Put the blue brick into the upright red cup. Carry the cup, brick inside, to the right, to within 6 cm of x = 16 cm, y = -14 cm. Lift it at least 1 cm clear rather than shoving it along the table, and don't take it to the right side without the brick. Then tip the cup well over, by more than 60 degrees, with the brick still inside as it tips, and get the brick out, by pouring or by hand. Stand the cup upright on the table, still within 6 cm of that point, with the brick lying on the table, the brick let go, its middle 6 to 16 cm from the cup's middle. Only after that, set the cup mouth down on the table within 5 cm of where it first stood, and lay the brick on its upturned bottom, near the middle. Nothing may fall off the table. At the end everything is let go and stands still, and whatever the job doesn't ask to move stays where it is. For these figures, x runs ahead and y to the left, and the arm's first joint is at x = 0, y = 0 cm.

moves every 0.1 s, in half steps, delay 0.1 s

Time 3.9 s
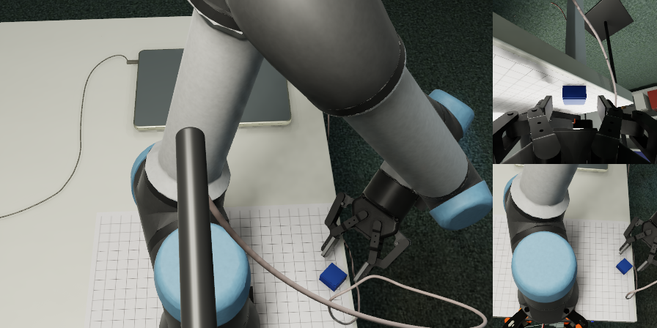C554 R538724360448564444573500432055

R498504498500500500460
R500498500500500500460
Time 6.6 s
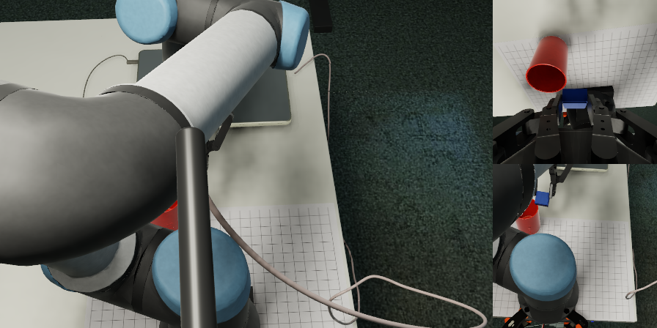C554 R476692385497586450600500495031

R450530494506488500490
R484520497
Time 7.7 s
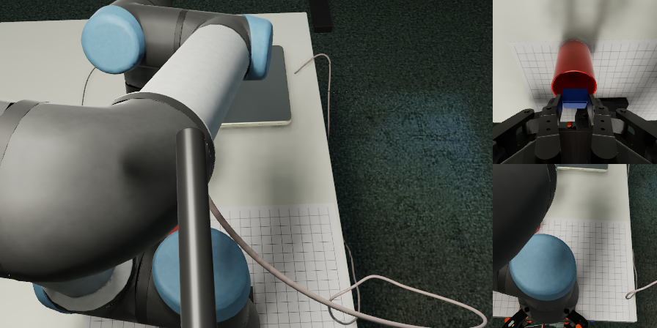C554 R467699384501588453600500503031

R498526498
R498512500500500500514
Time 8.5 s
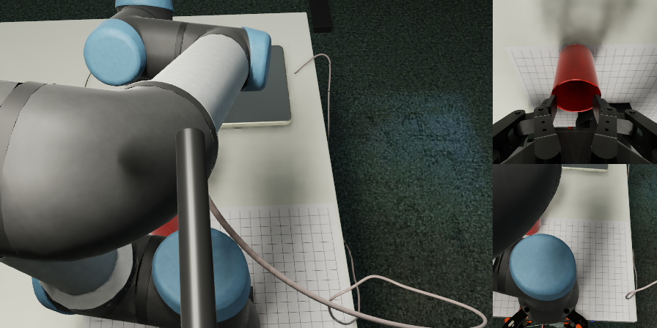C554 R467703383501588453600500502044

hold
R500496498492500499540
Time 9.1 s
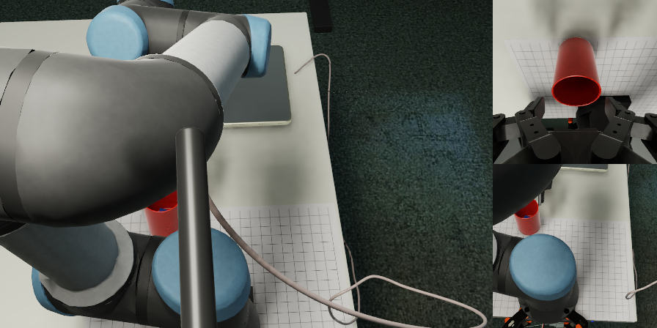C554 R466701383501582443600500502079

R502502500440500497500
R502530496438500499500
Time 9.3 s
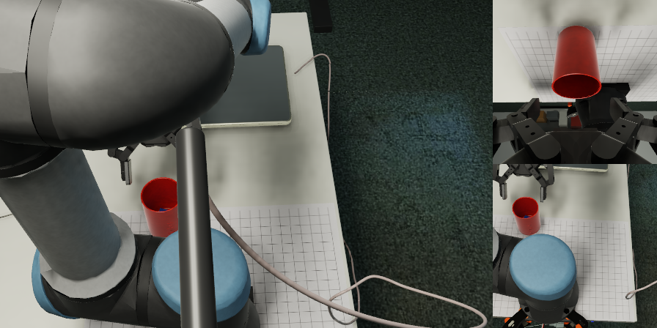C554 R467701383502570429600500503085

R500548494436500497500
R501568488442500499500
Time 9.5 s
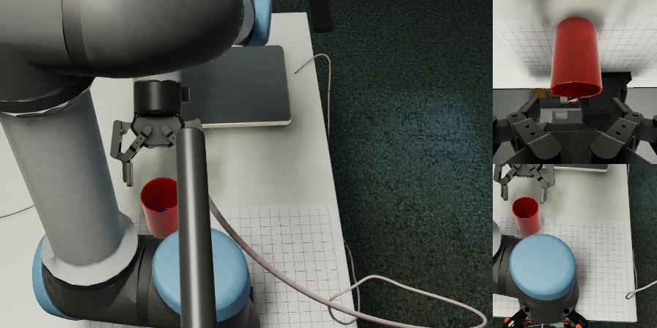C554 R467703382502555417600500503085

R501574488448500498500
R501562490464500499500
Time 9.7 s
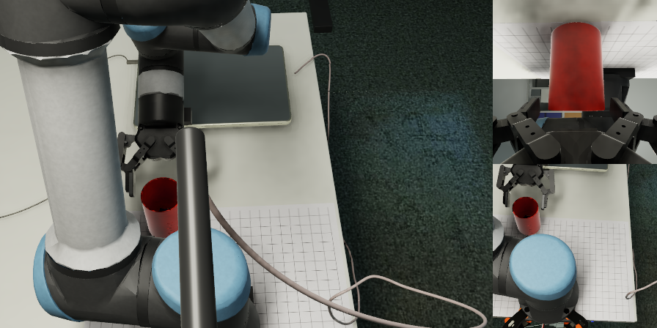C554 R467709381502539408600500502085

R500544494476498498500
R500518498490500499460
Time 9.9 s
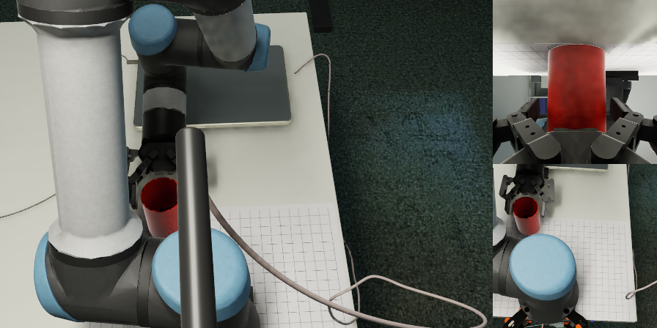C554 R467715380502528404600500502085

R500506500496500500460
R502496502500500500460
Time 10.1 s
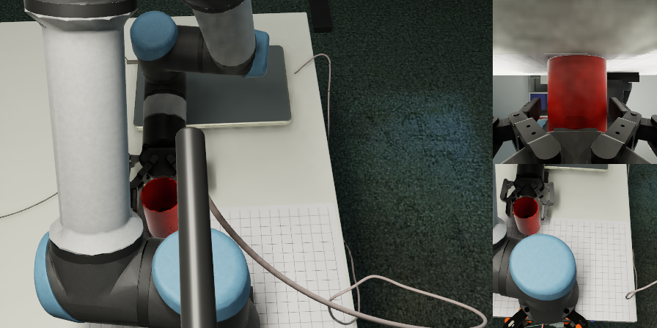C554 R466717380503525403600500503074

R502494502500500500460
R502496504500500500460
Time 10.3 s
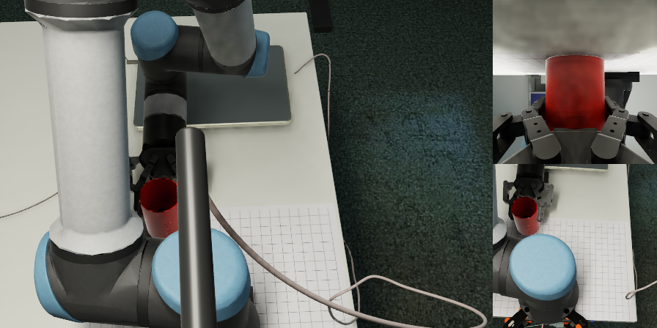C554 R467716379502525403600500503063

R500498504502500500460
R502498504502500500460
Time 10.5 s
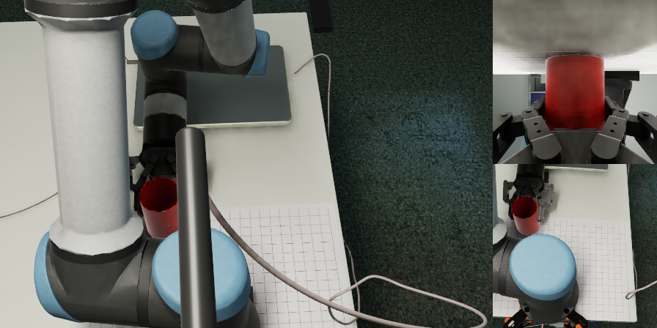C554 R467716380502525403600500503063

hold
hold
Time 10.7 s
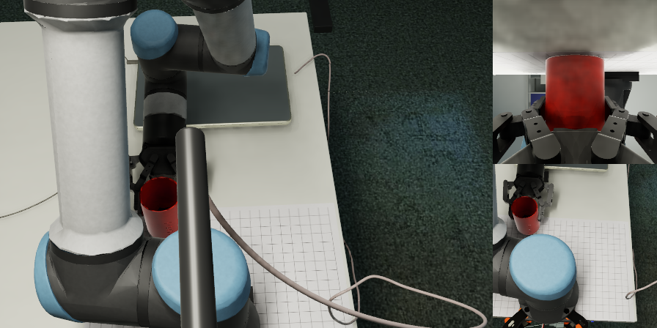C554 R467716380503526403600500503063

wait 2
R502486502
R504472502
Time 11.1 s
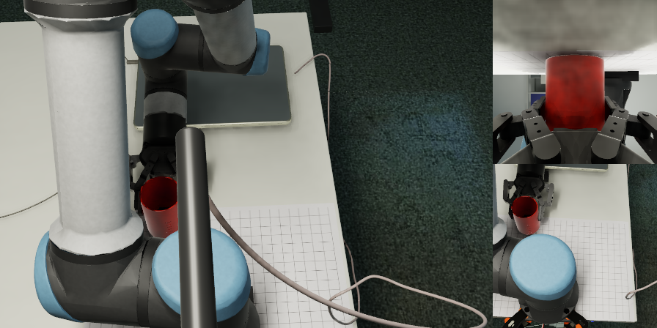C554 R467716380502526403600500503063

R535452511500506500490
R567440518500510500490
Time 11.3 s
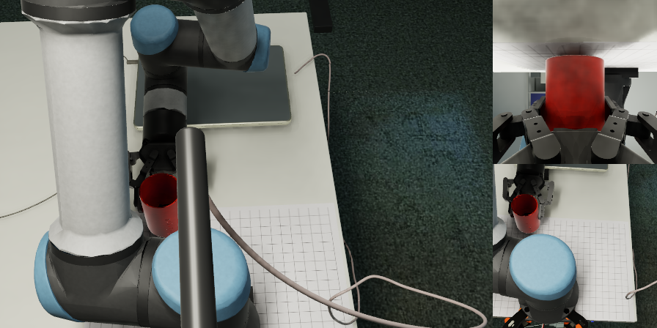C554 R467713380502526403600500502063

R610458523502518500490
R633482523502522500490
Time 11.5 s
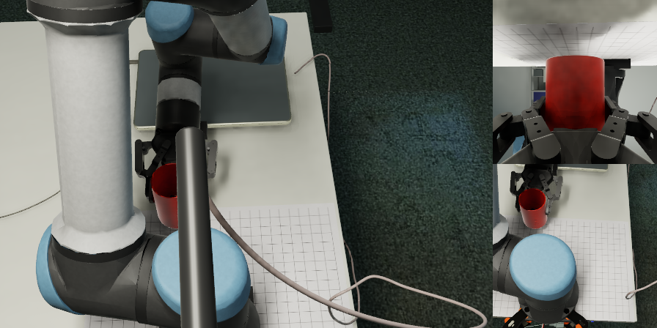C554 R474708382499526403600500499063

R650504506502526500490
R651506490502526500490
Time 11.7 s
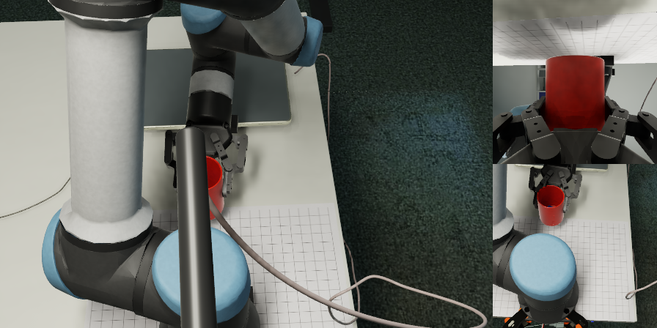C554 R486707384492527404600500491063

R637510473502524500490
R623510468500522500490
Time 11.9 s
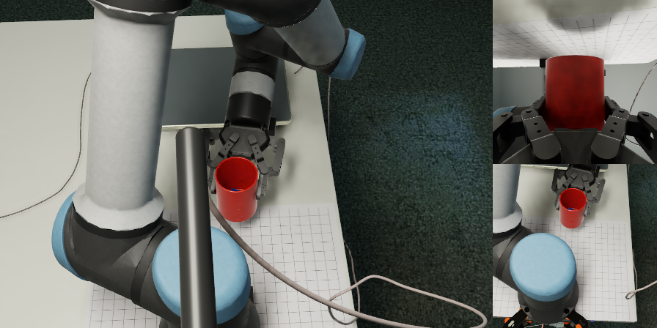C554 R500707383484527405599500483063

R585508473500516500490
R558506479500510500490
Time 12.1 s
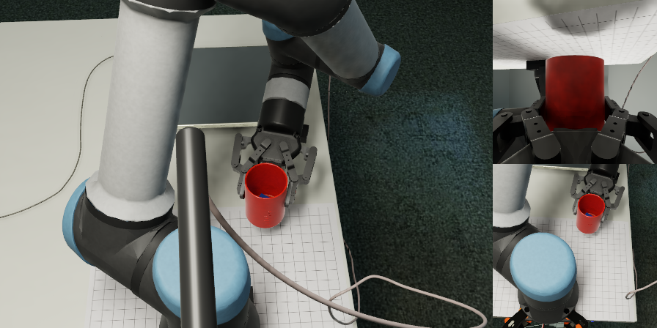C554 R510708380478528406597500477063

R523504490
R510502495
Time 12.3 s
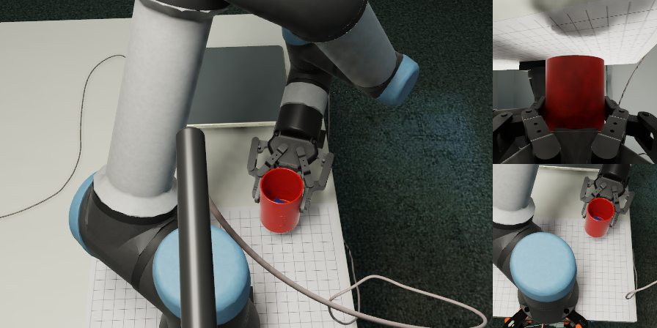C554 R515708378475528407597500474063

hold
hold
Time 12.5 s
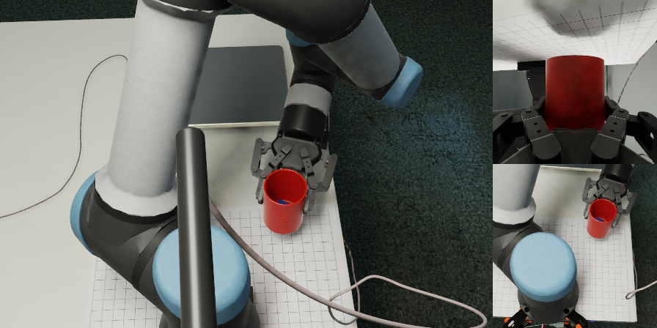C554 R515708378475528407597500474063

R500502500495504488490
R500504500492508475490
R500506500483518442490
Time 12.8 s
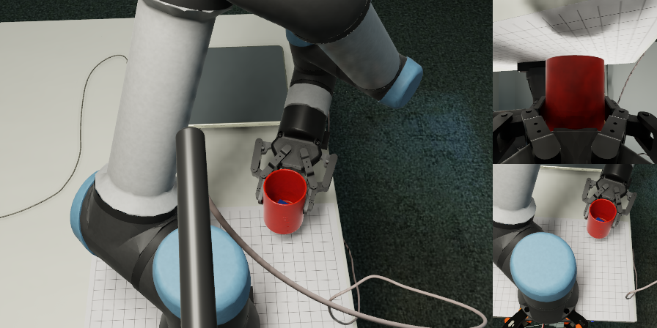C554 R515708378475528407596496473063

R500508498477524418490
R500510498471532391490
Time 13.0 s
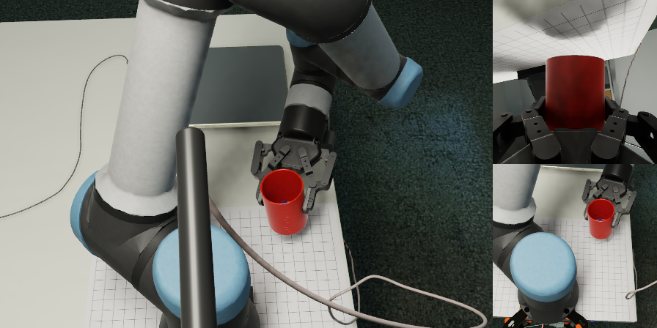C554 R515709378475528407592477469063

R500512498470534383490
R498512500468538379490
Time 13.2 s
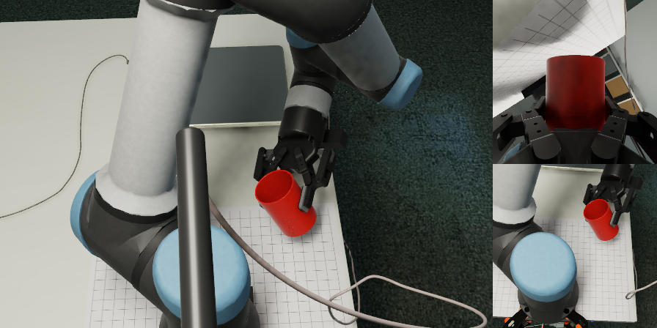C554 R515709378475528407575445464063

R498514498466538379490
R498516498466538379490
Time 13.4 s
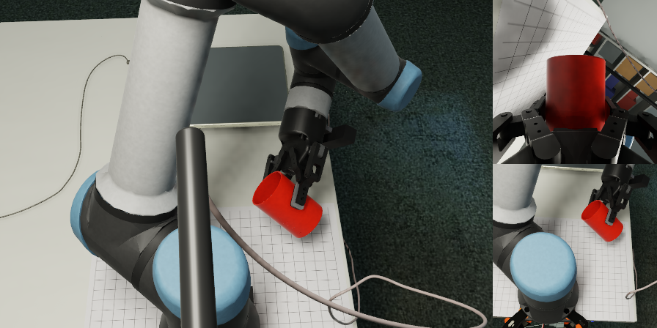C554 R515710378475528407545418463063

R500518498466536379490
R498518498468536379490
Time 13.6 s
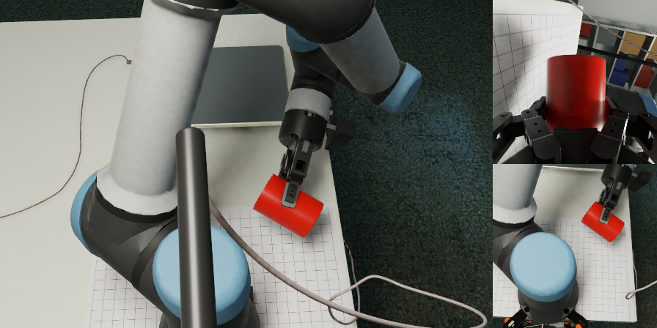C554 R515712378475528407506405470063

R498520498466536381490
R498520498467534387490
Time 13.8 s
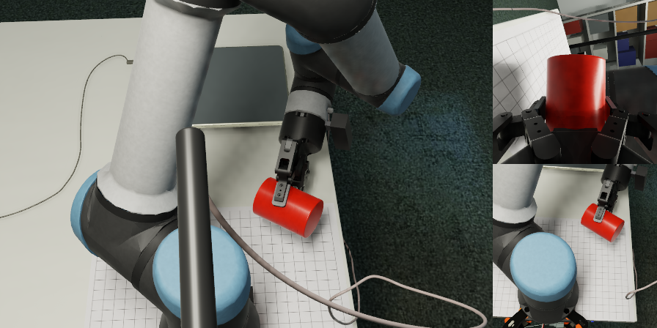C554 R516713378475528407467408481063

R498520498471532395490
R498516498478524422490
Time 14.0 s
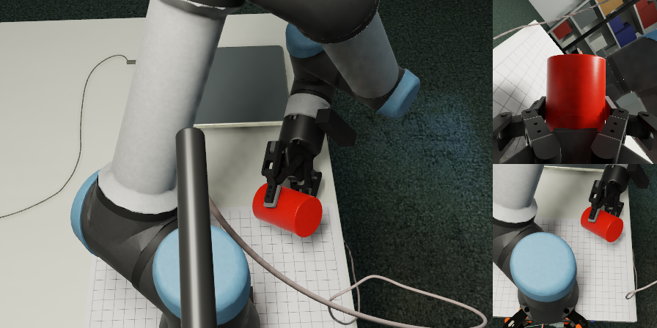C554 R516715378475528407436424495063

R498512498486516447490
R498506498492506477490
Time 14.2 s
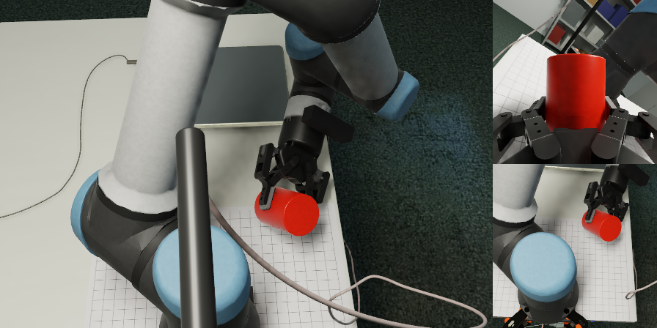C554 R516716378475528407419442504064

R498504500497502492490
hold
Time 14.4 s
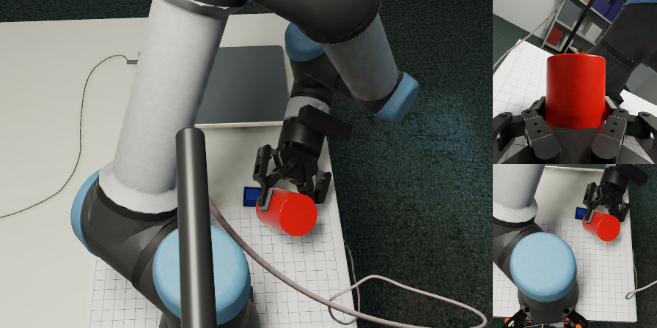C554 R516716378475528407415448507064

hold
hold
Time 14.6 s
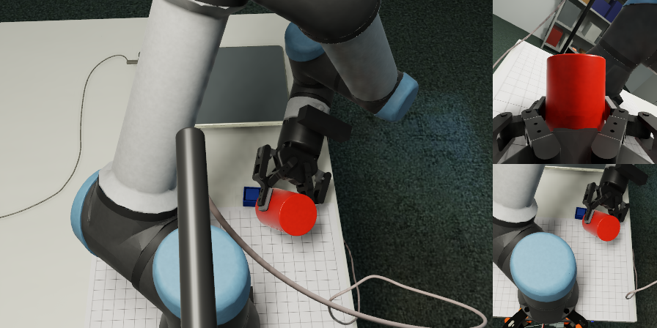C554 R515716378475528407415447507064

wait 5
R504488496501500506490
R507474493503498510490
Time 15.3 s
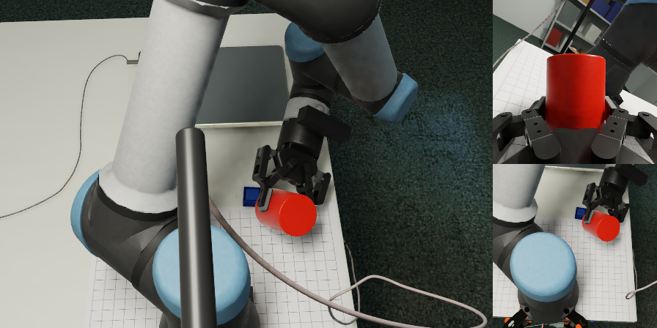C554 R515716378475527407416447507064

R515454489514496545490
R521444488524494574490
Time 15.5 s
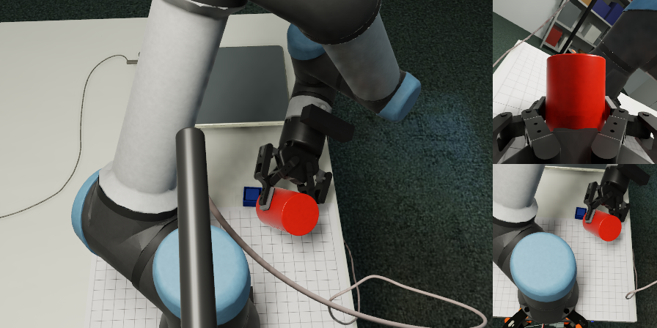C554 R516714377474527407418443506064

R525450492537496605490
R522462498543496612490
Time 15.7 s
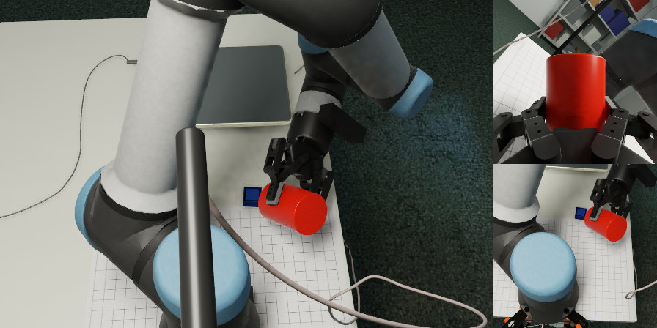C554 R518709376469527409436423499063

R520476506553498617490
R519482510559498613490
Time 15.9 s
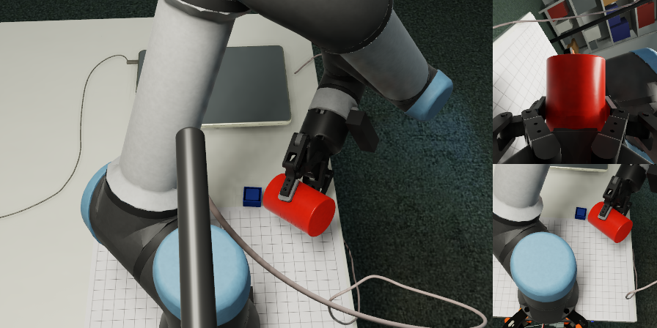C554 R519706376460527412467407486063

R519492512565498610490
R519498512570498606490
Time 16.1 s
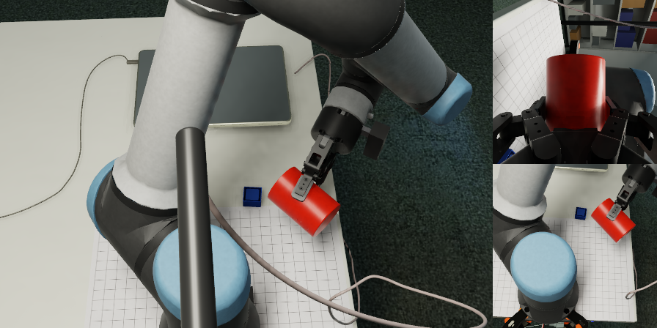C554 R521705377451527417501405468063

R517506511576498603490
R517510513580498601490
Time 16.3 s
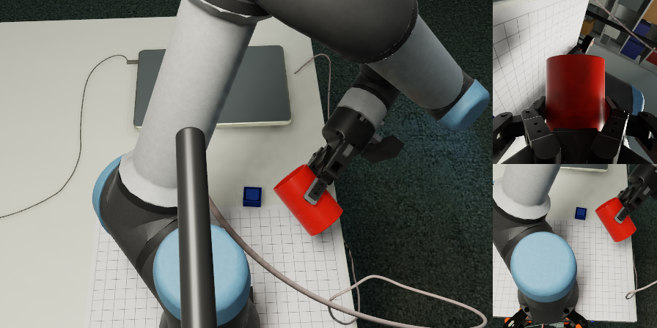C554 R523705379442527423531420449063

R515524511581498591490
R515536511579496583490
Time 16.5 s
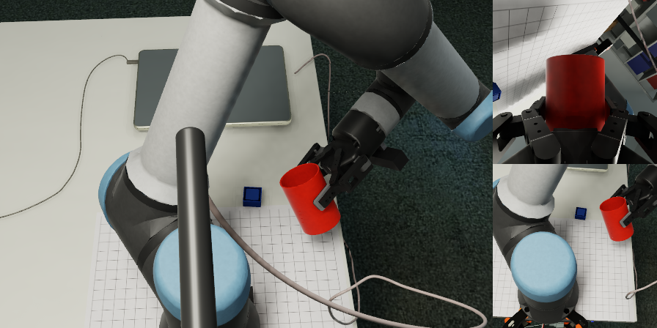C554 R524706380434526429552448432063

R511546507561498559490
R510546505545498540490
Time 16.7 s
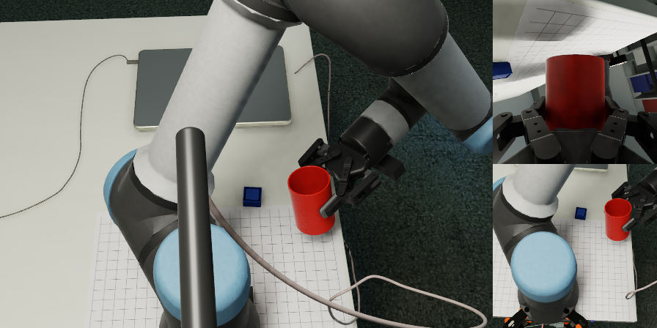C554 R525710381429526435562480424063

R504538500521498518490
R502528500511498511490
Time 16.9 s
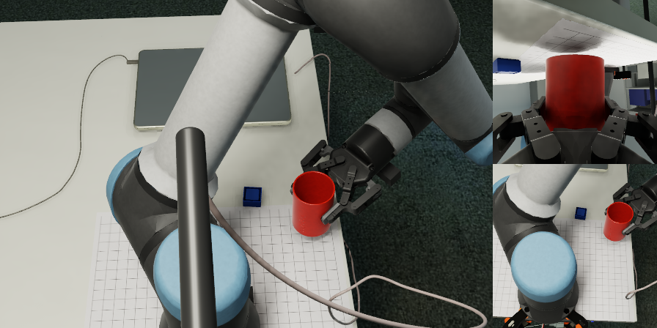C554 R526714381426526438564496423063

R500514498
R500506498
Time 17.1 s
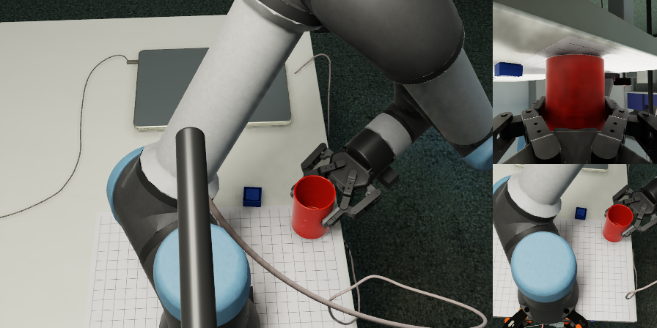C554 R526716381426526438564499424063

R500500498502500500516
R500500498502500500516
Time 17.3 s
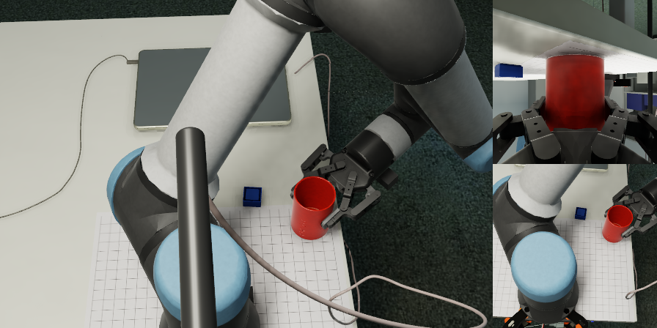C554 R526716381426525438564500424063

R500500498500500500516
R500498500500502500511
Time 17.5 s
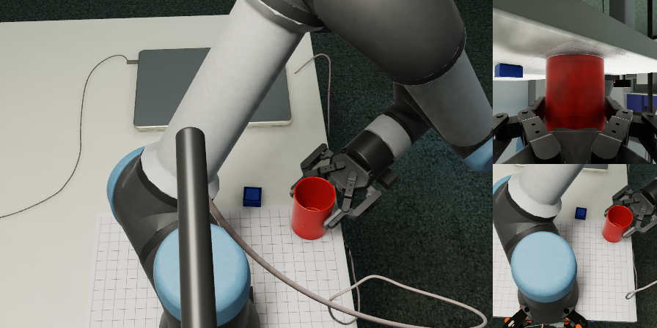C554 R526716381426526438565500424074

hold
hold
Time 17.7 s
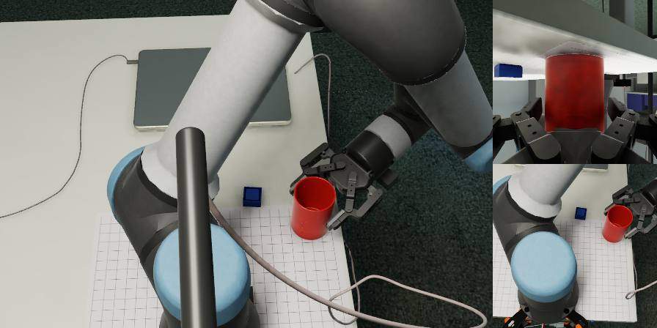C554 R526716381426526438564500423080

hold
hold
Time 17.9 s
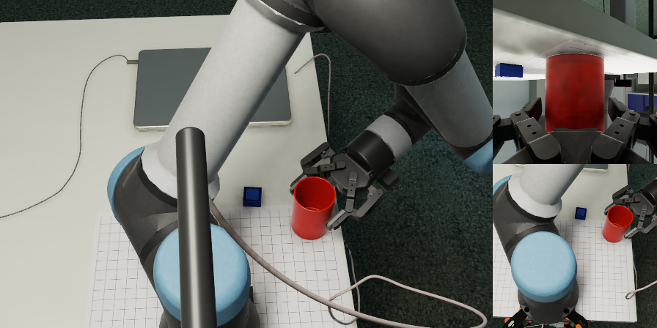C554 R526716381426526438564500423080

R500500500498500502500
R500502500496500506500
R500506500489500513500
R500508500482500521500
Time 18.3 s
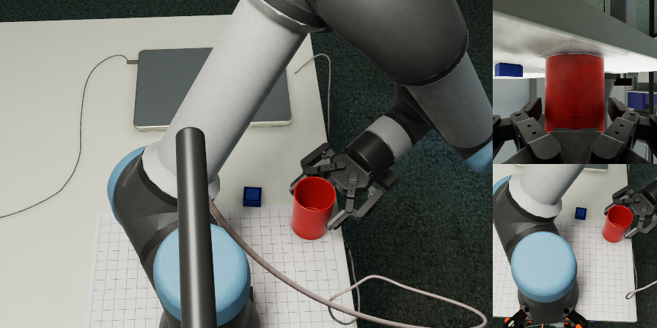C554 R526716381425523438564501423080

R500510500478500524500
R500508500478498524500
